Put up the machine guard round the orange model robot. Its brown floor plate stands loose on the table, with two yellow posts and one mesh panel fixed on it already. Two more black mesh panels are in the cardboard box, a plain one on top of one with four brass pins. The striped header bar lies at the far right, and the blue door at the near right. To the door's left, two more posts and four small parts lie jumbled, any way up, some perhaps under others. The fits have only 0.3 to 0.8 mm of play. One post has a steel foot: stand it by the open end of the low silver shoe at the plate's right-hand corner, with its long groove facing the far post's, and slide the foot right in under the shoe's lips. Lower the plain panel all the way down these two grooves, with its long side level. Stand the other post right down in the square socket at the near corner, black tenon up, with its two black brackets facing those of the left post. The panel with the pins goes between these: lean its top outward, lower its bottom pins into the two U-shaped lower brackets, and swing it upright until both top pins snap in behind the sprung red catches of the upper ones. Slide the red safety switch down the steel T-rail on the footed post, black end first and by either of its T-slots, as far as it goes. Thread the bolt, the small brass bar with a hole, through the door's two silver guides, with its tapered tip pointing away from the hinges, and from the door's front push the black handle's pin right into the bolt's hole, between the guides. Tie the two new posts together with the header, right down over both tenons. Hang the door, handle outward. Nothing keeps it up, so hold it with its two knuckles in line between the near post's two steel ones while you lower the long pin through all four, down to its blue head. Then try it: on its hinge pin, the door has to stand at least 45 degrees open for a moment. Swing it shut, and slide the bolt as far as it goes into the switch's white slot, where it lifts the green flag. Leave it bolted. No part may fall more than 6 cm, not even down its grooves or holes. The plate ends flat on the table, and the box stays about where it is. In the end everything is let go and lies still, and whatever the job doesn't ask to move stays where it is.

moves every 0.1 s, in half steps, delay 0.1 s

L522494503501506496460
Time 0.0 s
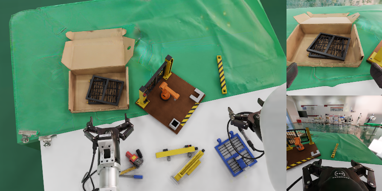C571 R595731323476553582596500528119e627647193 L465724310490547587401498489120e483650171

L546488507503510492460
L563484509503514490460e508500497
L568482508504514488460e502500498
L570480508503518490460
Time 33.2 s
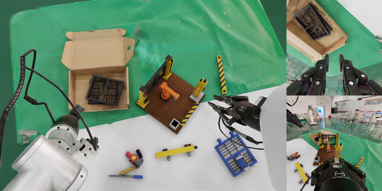C571 R563714315440559554567500575028e660630224 L438701303483585550567472569021e427598202

R506514473 L480498527494514513500
R503504494e497504492 L480506525489524519500
Re496506489 L489512533488528514500
L496522530486528512500
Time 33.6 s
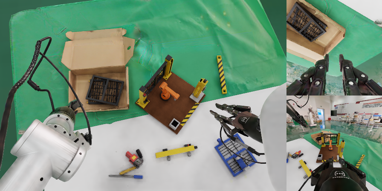C571 R564716310439557555567500574028e661628219 L434702308482587546582487556021e428605208

L504528531486530510500
R496500499 L510532528486532510500
R496500499 L512534528487532508500
L520540527487532506500
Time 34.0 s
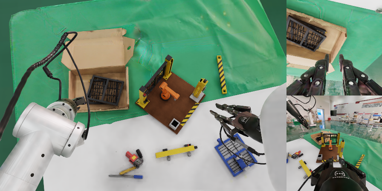C571 R564716310439557555567501574028e660628219 L436708313485590542593498538021e430611215

L526546530492532503500e519540537
L536552528492532501500e521540535
L524534518496518499500
L526534518496518497500
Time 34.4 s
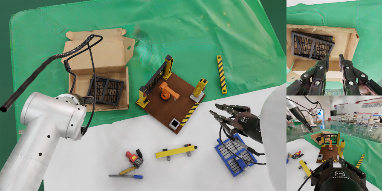C571 R564716310439557555567501574028e660629219 L442718318493592538599502514021e433618223

L535544521496526497500
L532538519496520497500
L524532516496518499500
L524530518498518500500
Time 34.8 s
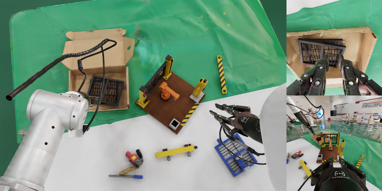C571 R564716310439557555567501574028e660629219 L448725321499593537600501499021e436622227

L524530516498516500500
L518524513498512500500
L516518513498510498500
L513514510498508498500
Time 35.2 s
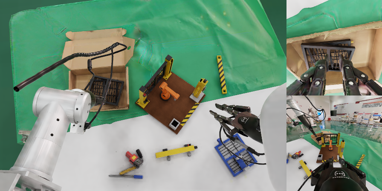C571 R564716310439557555567501574028e660629219 L452730324504594535599501487021e439624231

L509510507500506500500
L509508507
L507508505500504500500
L507510505498506500500
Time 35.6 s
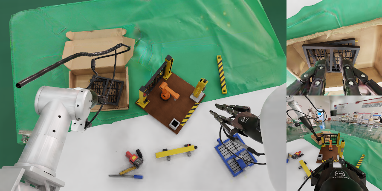C571 R564716310439557555567501574028e660629219 L454732325506594534599500483021e440626233

L507508505498506500500
L507508505
L506506503
L504502503
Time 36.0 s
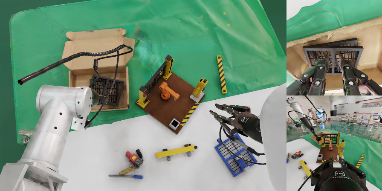C571 R564716310439557555567501574028e660629219 L455734325507594533598500480021e441626235

hold
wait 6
Re492508487 L500502502
Re492508487 L502506502
L502508502
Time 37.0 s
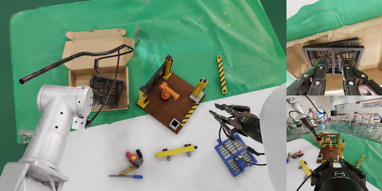C571 R564716310439557555567501574028e660629218 L455734326507594533598500480021e442627235

L502512502500502500500
L500514502
L500510500
L502508500
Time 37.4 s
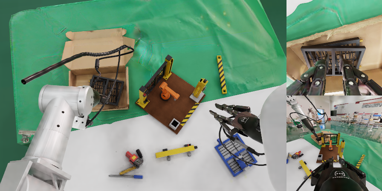C571 R564716310439557555567501574028e659629217 L455736327507594534598500479021e443628236

L502510502
L502510502
L502510502
L503512505
